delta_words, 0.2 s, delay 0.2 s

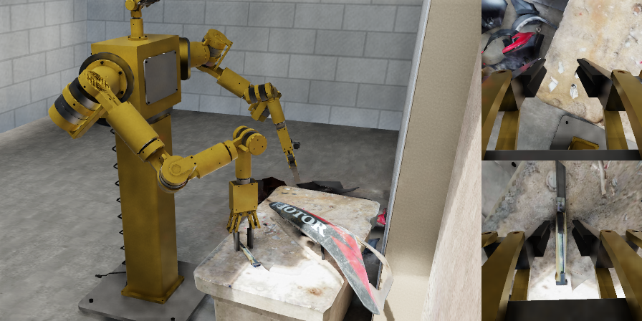R 9 869 1572, 0 100 1, 94 -1 35, 34. L 228 821 2060, 31 95 0, 0 0 -100, 45. Camera 886, 0 34 94, 100 0 0

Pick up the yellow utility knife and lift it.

R down 1 tipaway 0 close 34 L right 0 open 1
